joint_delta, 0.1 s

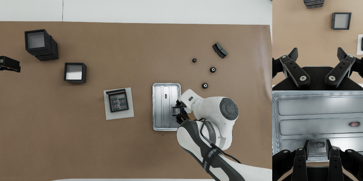R joints 4 4 15 -142 25 150 -88, 454 -210 24, 0 25 -97, 100 -4 -1, 35. L joints 1 0 -3 -97 -1 101 1, 581 421 315, 3 -1 -100, 0 -100 1, 88. Camera 427 7 886, 15 -3 -99, 0 -100 3

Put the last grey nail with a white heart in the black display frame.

R501519499508491511506499
